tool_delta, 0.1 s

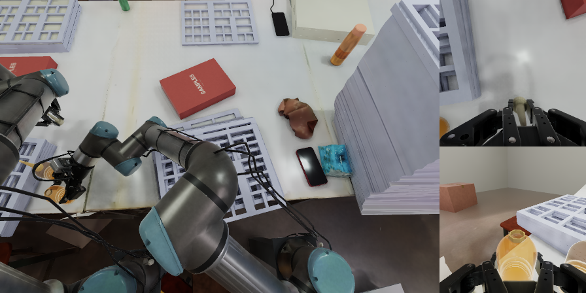R -548 746 110, -64 47 -61, -70 -1 72, 60. L -631 733 403, 0 100 0, 27 0 96, 26. Camera 804, 4 93 38, 100 -4 0

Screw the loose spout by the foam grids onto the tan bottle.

R498499500500500500460 L482438413500500498474
